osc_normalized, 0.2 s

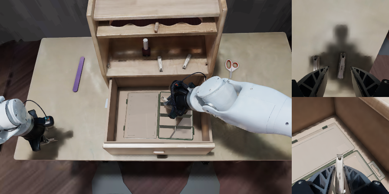R 455 -53 107, 25 53 -81, 85 -52 -7, 13. L 329 418 62, 0 0 -100, -94 -33 0, 39. Camera 150 -9 867, 39 5 -92, 2 -100 -5

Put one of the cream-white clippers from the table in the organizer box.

[-0.005, 0.001, -0.012, -0.001, 0.004, 0.000, 1.00, 0.002, 0.000, 0.000, 0.000, 0.000, 0.000, 0.06]
